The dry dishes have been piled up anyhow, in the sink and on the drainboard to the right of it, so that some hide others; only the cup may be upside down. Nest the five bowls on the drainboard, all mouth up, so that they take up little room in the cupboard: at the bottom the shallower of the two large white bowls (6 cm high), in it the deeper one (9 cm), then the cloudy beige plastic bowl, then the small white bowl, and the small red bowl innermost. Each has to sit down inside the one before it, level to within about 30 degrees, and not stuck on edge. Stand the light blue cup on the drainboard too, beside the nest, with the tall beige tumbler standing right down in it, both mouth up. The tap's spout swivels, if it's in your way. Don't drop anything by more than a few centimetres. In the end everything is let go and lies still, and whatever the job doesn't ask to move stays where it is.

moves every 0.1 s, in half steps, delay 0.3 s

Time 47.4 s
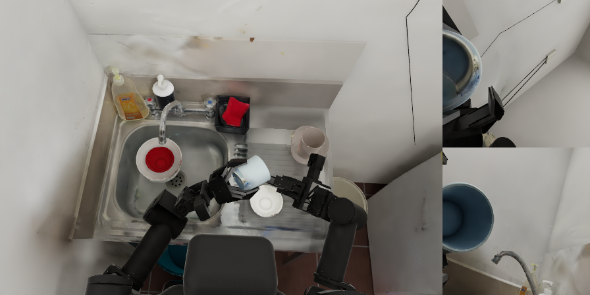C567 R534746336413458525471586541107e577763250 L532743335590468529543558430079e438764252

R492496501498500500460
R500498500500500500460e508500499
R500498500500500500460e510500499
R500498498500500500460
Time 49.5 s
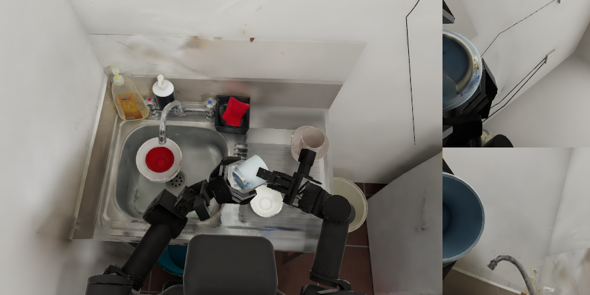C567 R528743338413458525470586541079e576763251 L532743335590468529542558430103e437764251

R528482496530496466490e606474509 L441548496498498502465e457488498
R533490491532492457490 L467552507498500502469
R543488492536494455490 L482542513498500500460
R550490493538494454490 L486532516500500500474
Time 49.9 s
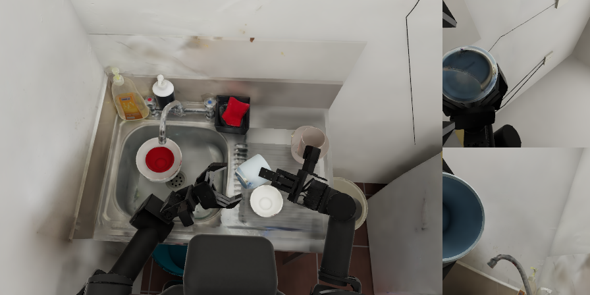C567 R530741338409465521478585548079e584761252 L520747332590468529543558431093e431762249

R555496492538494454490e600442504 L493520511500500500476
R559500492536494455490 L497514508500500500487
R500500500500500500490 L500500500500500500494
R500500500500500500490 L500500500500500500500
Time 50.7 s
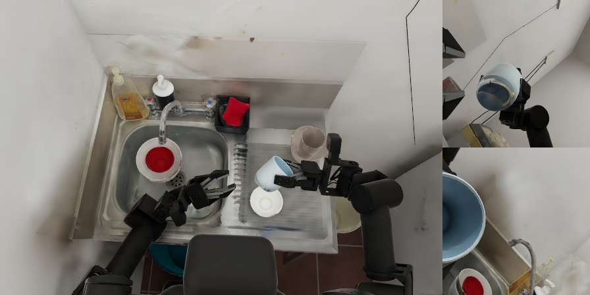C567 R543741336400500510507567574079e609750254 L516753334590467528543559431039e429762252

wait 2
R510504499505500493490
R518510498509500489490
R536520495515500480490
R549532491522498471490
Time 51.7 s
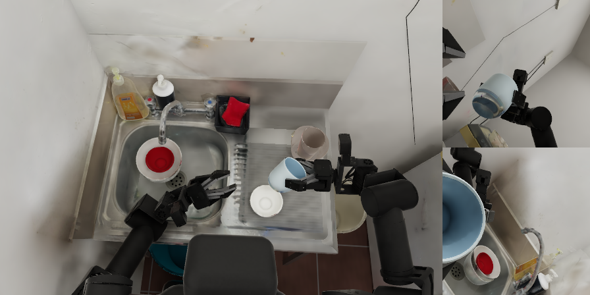C567 R553745335402518510519552583079e619743250 L516752333590467528543559431039e429762251

R569584486530498455490
R567598485528498458490
R549598487520500469490e496506456
R533590489513502480490e488516469
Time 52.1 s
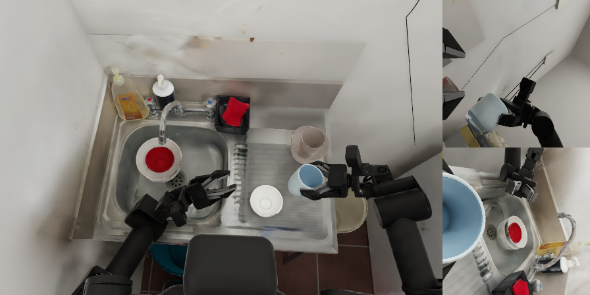C567 R568757334413545517530522593079e626735241 L516752333590467528543559431039e429762251

R515560494507500489490
R509540495503500494490
R504518499
R500508498
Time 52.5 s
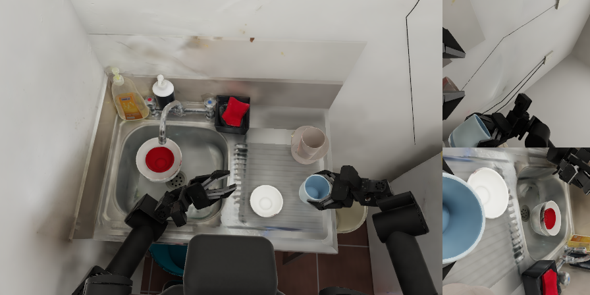C567 R577775332423560524531502595079e627735234 L516752333590467528543559431039e429762251

hold
hold
hold
hold
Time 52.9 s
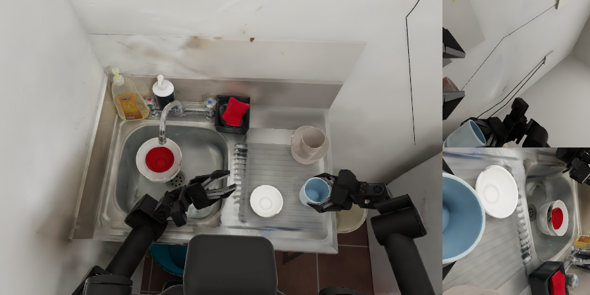C567 R578778332425561525531500595079e626736233 L516752333590467528543559431039e429762251

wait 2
R502512500497500505490
R502522500493500507490
R500530502493500507490
R499528504
R500526502
R500522500
R500512500498500502520
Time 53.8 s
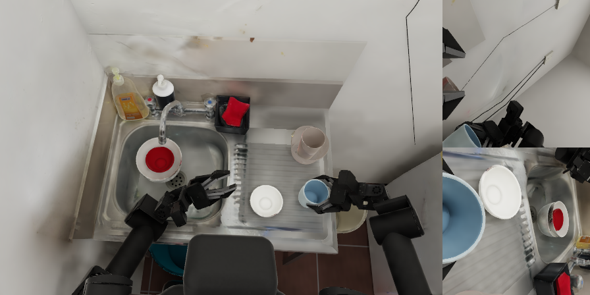C567 R578783332423559523531504595079e625738234 L516752333590467528543559431039e429762251

R500502502498500502520
R500498502500500500517
R500500500500500500506
hold
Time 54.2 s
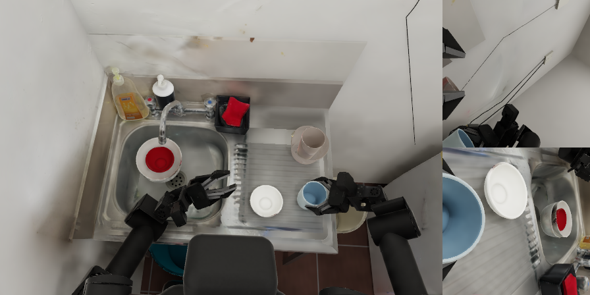C567 R578787332422558523531505595086e624739235 L516752333590467528543559431039e429762251

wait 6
R514490496
R529480492
R541452492
R544430494502504500500
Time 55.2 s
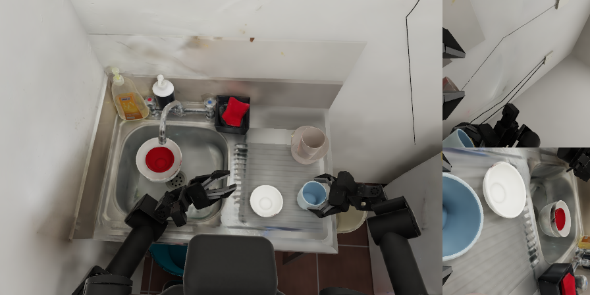C567 R578786332422558523531505595098e624738235 L516752333590467528543559431039e429762251

R530426542509518507500
R516436585514530516500
R508458618521538523500
R510478632524542525500
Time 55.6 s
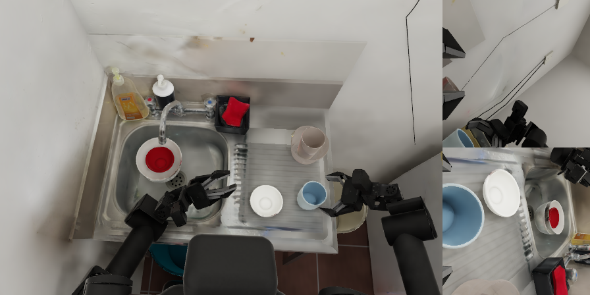C567 R585776332422557526534504594098e626735233 L516752333590467528543559431039e429762251

R504492615519536524500
R503492596517528518500e442550548
R503494568512520512500e455534539
R501492548508514511500
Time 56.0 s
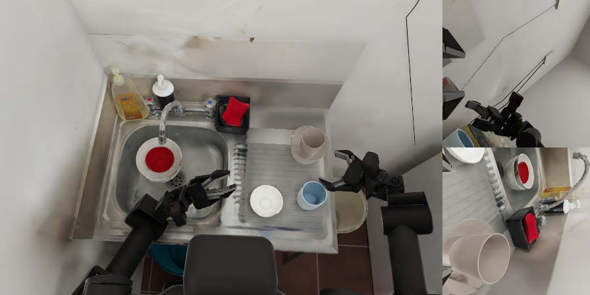C567 R588769354425540553558500582098e620743240 L516752333590467528543559431039e429762251

R503494524505506503500
R499496508
hold
hold
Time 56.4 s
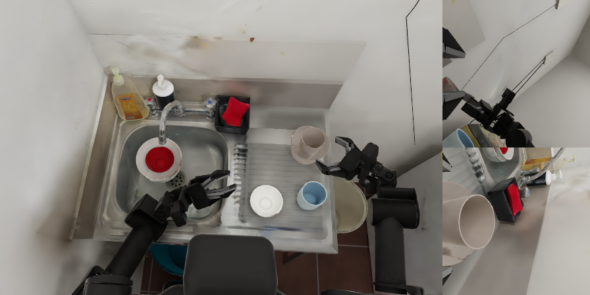C567 R589769367430530565568500573098e612749246 L516752333590467528543559431039e429762251

hold
R488504514
R475508524
R460514534
R455516541500500502500
R462512534
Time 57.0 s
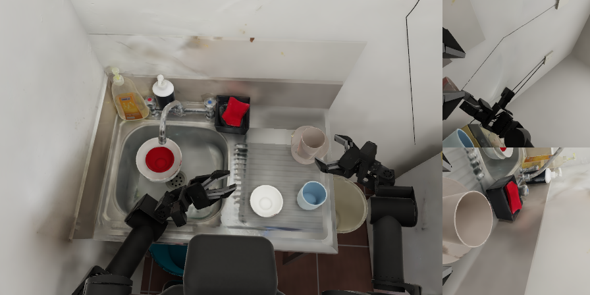C567 R587769369430529565568499573098e611750248 L516752333590467528543559431039e429762251

R473506524
R488502514500500500460
R495498505500500500460
R502498502500500500460
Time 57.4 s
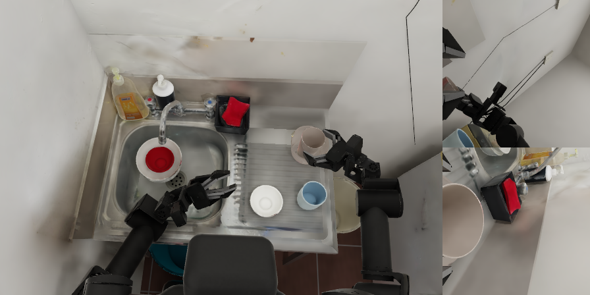C567 R580772375430529565568500573098e607751254 L516752333590467528543559431039e429762251

R502500502500500500460
R500500500500500500460
R500500500500500500460
hold
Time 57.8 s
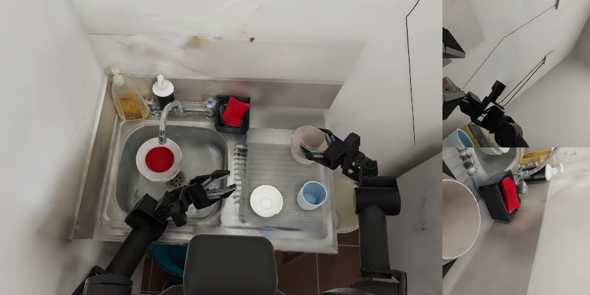C567 R579773376430529565568500573074e606751255 L516752333590467528543559431039e429762251

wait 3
R500480500
R500462500
R502424500502498500490
R502402500
R500384488502492500490
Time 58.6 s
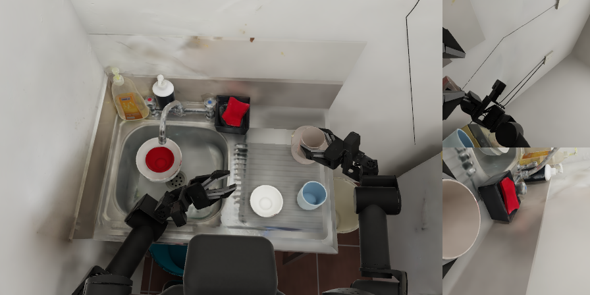C567 R578771376430529565568500573074e607751255 L516752333590467528543559431039e429762251

R498384474502486500490
R500428425504472497490
R497472379504458497490
R500512359498454498490e527492430
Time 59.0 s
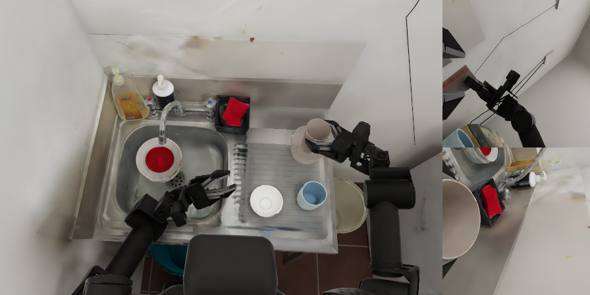C567 R578752374427529562565501576074e612747254 L516752333590467528543559431039e429762251

R501516361498456498490e517494433
R500512383498464498490
R500510401498470498490
R499508434498478500490
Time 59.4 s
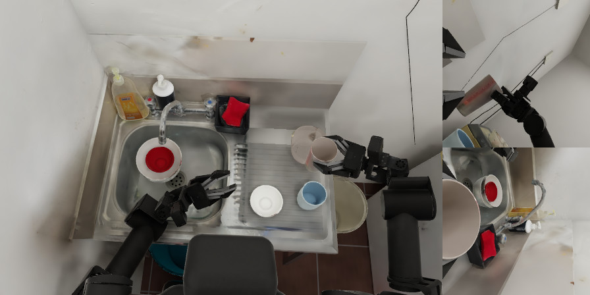C567 R577746350412529538539499592074e619743246 L516752333590467528543559431039e429762251

R500506458498486500490
R499502480
R501500494
hold
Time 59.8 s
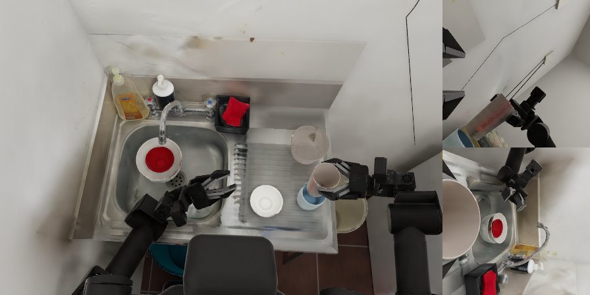C567 R577747332406530519520500598074e621742238 L516752333590467528543559431039e429762251

hold
R500516500504500501490
R502532500506500503490
R500558500
R498570500
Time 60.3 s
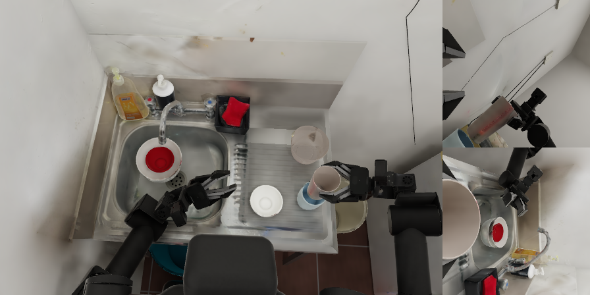C567 R577748331406530518518499598074e621742237 L516752333590467528543559431039e429762251

R498566498
R497566494
R500554498e500500500
R495550497494502501460e502498498
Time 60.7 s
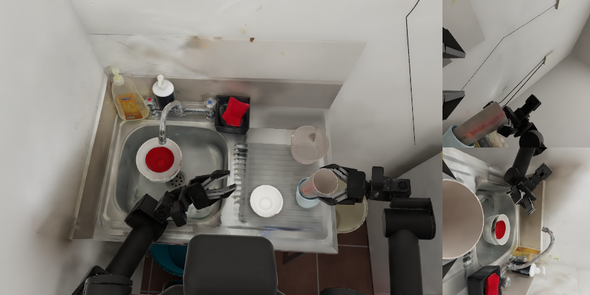C567 R578756332406527519518495598075e618745237 L516752333590467528543559431039e429762251

R499546494492502497517
R500500500500500500518
R500500500500500500515
R503488504504500499505
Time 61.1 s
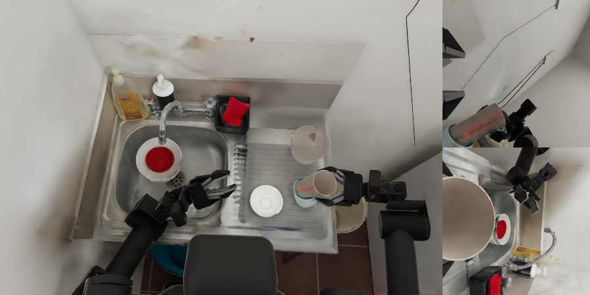C567 R578761332405526519518493598073e617745237 L516752333590467528543559431039e429762251

hold
hold
hold
R500502500500500500460
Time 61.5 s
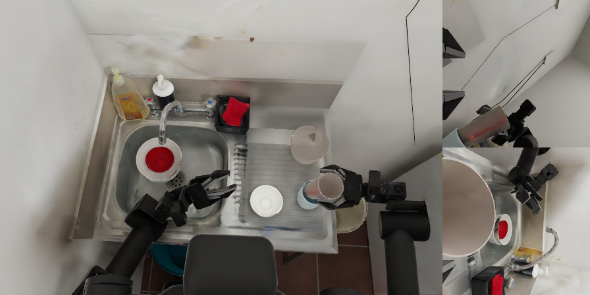C567 R578761332405526520519494598088e617745237 L516752333590467528543559431039e429762251

R500500500500500500460
R498500500500500500460
R498500500500500500460
R498500500500500500460
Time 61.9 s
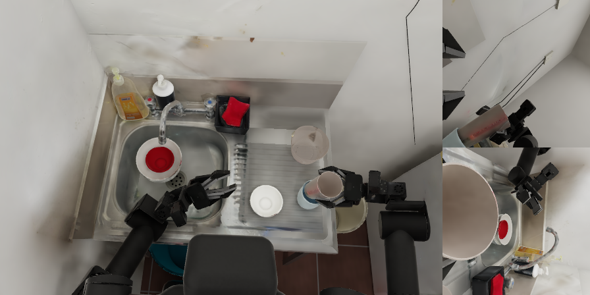C567 R578761332406526520519494598074e617745237 L516752333590467528543559431039e429762251

R500500500500500500460
hold
hold
hold
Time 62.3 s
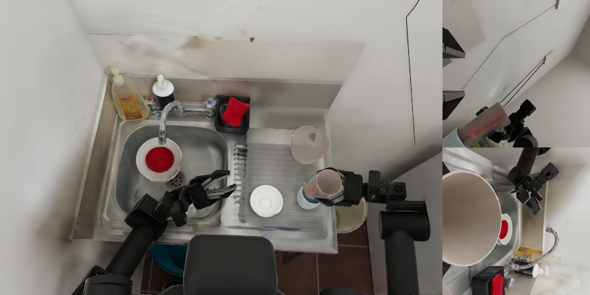C567 R578761332406526520519494598069e618745237 L516752333590467528543559431039e429762251

hold
R498500500497500494490
R496500501493500491490
R494502499490500485490
R494504497489500481490
R495510497492498485490
R497516496495498493490
R500522498
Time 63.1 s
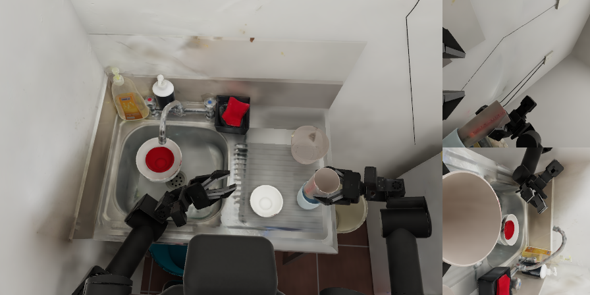C567 R577761333408534519519497598069e620743237 L516752333590467528543559431039e429762251

R501528496
R501526496
R499520494
R499512494
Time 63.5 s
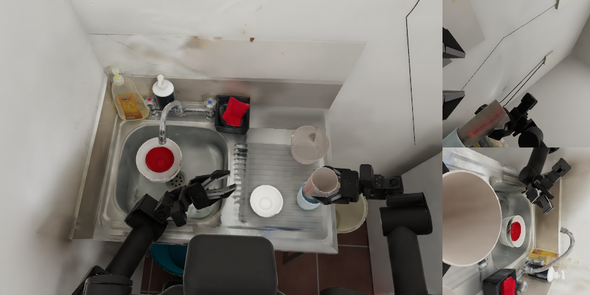C567 R576762333409538518518497598069e621742238 L516752333590467528543559431039e429762251

R501512496
R501512496
R501512496
R501510496
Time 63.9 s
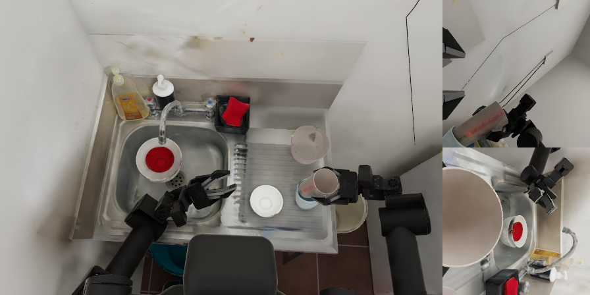C567 R576764333409539517518498598069e621742238 L516752333590467528543559431039e429762251

R501510496
R501510496
R501508496
R499508496
R499506496
R500506498
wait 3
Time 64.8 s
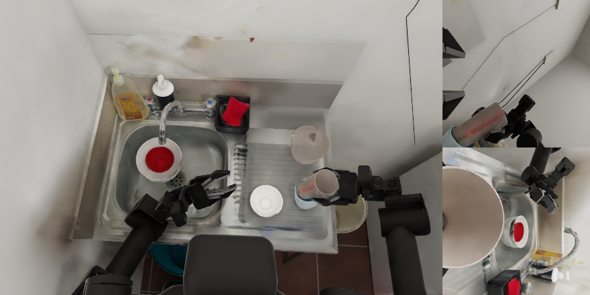C567 R576765332410539517518499598069e621742237 L516752333590467528543559431039e429762251

hold
R502486500499500496490
R504476499499500494490
R508474499498500488490
R508476499498500484490
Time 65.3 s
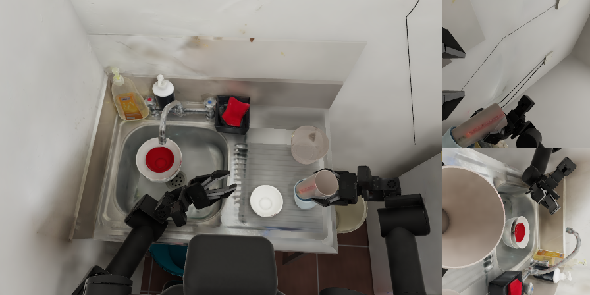C567 R576765332410540517518500598069e621742237 L516752333590467528543559431039e429762251

R508480501497500480490
R506482501495500480490
R502482502495500478490
R502480502495498477490
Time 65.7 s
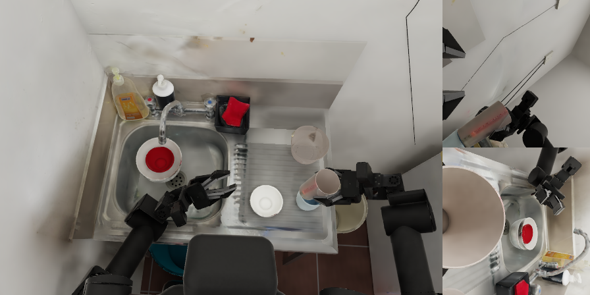C567 R578762331414549515518502598069e625738237 L516752333590467528543559431039e429762251

R500480502497498480490
R501482504500498486490
R499488504501500492490
R499490504
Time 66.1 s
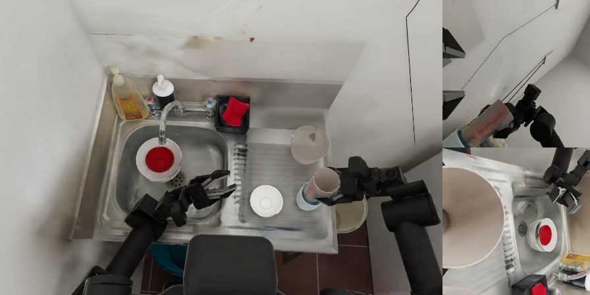C567 R579761330423562511519506598069e629732239 L516752333590467528543559431039e429762251

R497492505
R499492504
R499492504
R499490504
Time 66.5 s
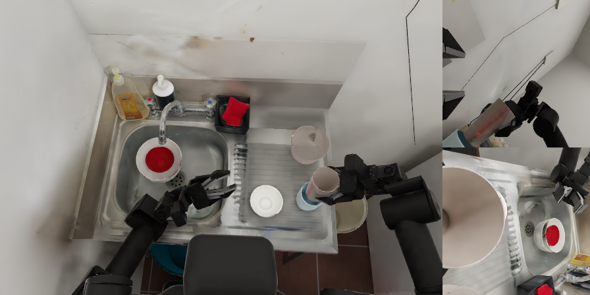C567 R579760330426566510519506598069e631729241 L516752333590467528543559431039e429762251

R499492504
R498496502
hold
hold
hold
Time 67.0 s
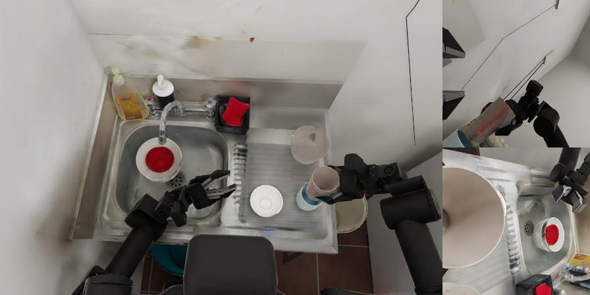C567 R579759331426566511519505598069e631729241 L516752333590467528543559431039e429762251

hold
R499506496
R499512492
R499522492
R499526496
R500526498
R500526498
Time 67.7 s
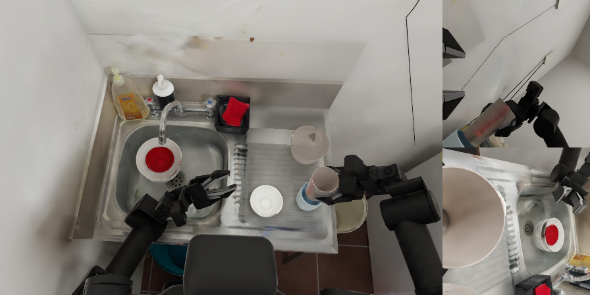C567 R578760330426566511519504598069e631729240 L516752333590467528543559431039e429762251

R500518498
R500508498
hold
hold
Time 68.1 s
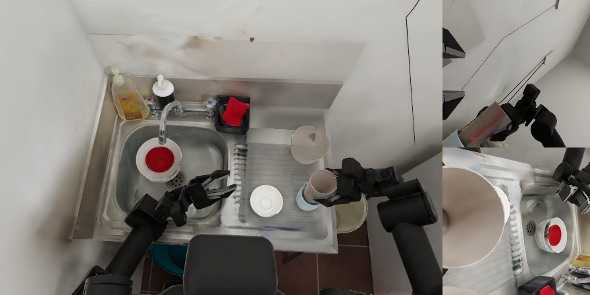C567 R578764330426566511519504598069e630731239 L516752333590467528543559431039e429762251

R502504500
R502504500
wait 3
R500512500
R500522500
R500526498
R500526498
R500528500
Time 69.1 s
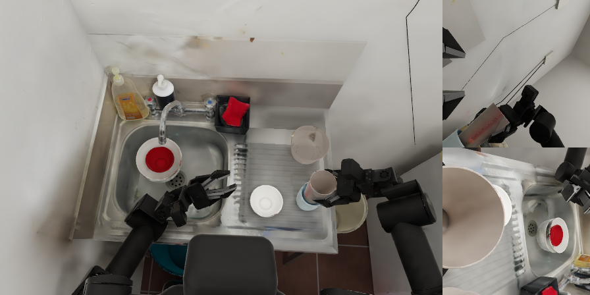C567 R578766330426566511519504598069e630731239 L516752333590467528543559431039e429762251

R500528500
R500524500
R500520500
R500512500500500502523
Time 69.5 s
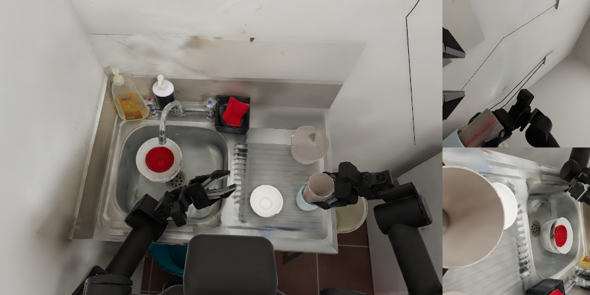C567 R578772330426566511519504598069e629733239 L516752333590467528543559431039e429762251

R500504500500500502523
R500502500500500500520
R500500500500500500507
hold
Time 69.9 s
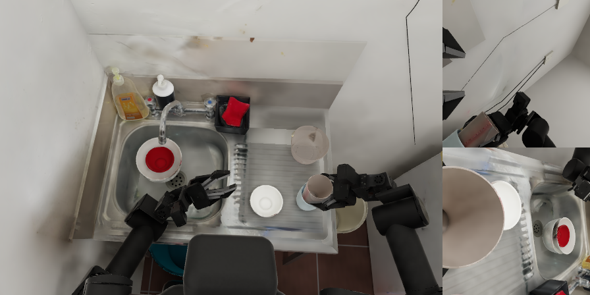C567 R578775330426566511519504598077e628734239 L516752333590467528543559431039e429762251

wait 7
L502504500501500504500e500500498
L510516501500500512500e503502495
L519532503499500522500e507504491
L521548509498500533500e512506488
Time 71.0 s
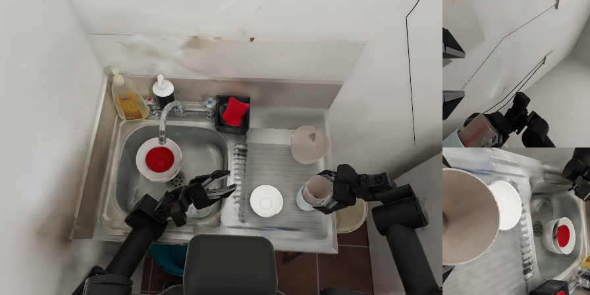C567 R578775330426566511519504598090e628734239 L516753333590467528542559431039e429762251

L516560516498496543500e516506484
L502570528495492549500e517506479
L479578535491488554500e519506477
L452584545488480556500e520506473
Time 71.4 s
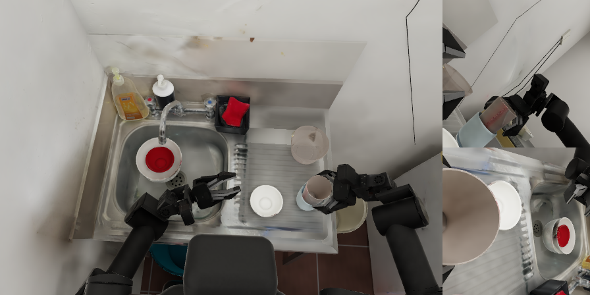C567 R578775330426566511519504598090e628734239 L521762335595487528529566431039e431762250

L422582551483472555500e522506471
L396576549479466553500e524506468
L372564540475462550500e522504469
L355550528472456544500e522504471
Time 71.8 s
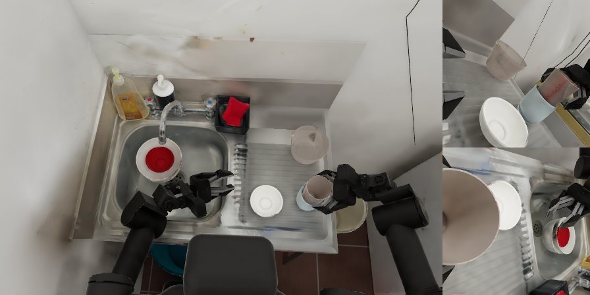C567 R578775330426566511519504598090e628734239 L514780343588529537508568427039e435764245

L349534515473454536500e520502471
L354522498476456528500e518502473
L367514488479458523500e517500475
L390508481482462517500e513500478
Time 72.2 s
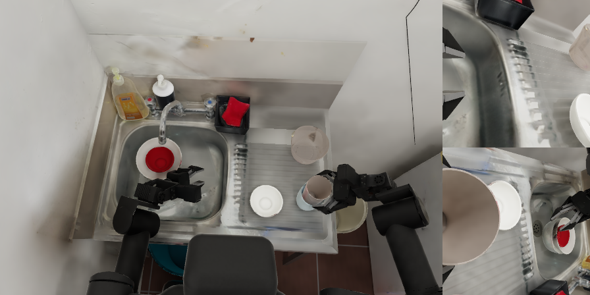C567 R578775330426566511519504598090e628734239 L487794350559565548507555417039e439764240

L421502481485472510500e510500484
L453500484491484505500e505500491
L481498495498494502500e501500494
L495500497
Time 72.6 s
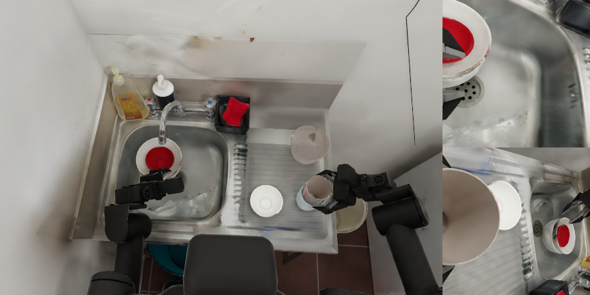C567 R578775330426566511519504598090e628734239 L462797348533580550523544413039e442765235

hold
hold
hold
hold
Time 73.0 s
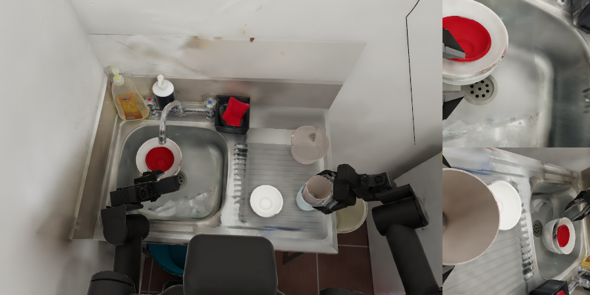C567 R578775330426566511519504598090e628734239 L458797347530582549527543414039e443765235

R514488498 L498502502499494504495
R528476496 L501506504497490506495
R552456493 L513508506495486511500e494500515
R567442491 L514512510494480517500e493502523
R572440494 L516518516493480521500
R566444495 L521526519493480521500
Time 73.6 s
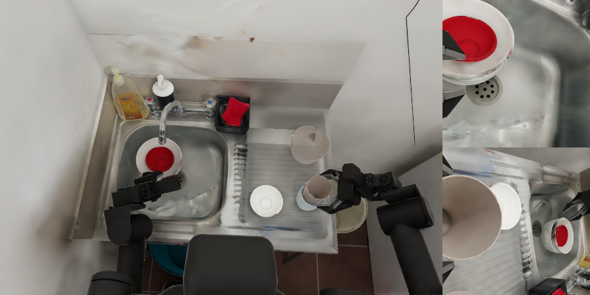C567 R582771329425565511518505598090e629732238 L457798347523584550530542415034e445765235

R546460498 L519536524495488511500e506502540
R530476500 L518544526e479498537
R512490498 L499534522
R504496499e510480499 L500522514
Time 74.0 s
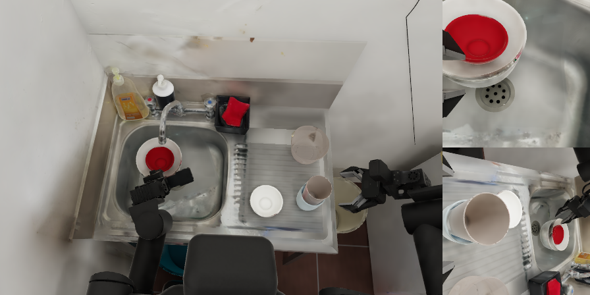C567 R595760328425566511519504598090e633726236 L459803350503588548537543418034e447766241

Re510480499 L501510508500500502466e480498513
R504504497 L502504502500500502466e479498511
R500504498 L502500502500502502478
L500502500500500500494
